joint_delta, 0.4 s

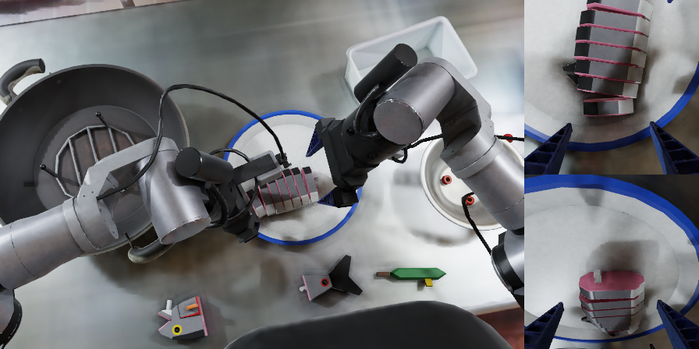R joints -43 -41 25 -94 -68 91 36, 380 -131 62, -1 31 -95, -100 -3 0, 91. L joints -62 44 -63 -106 65 66 89, 352 3 57, 11 -39 -91, -96 -29 1, 78. Camera 155 11 838, 30 -5 -95, -17 -99 0

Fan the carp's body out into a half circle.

R496490516498491487507501 L500500500500500500500501
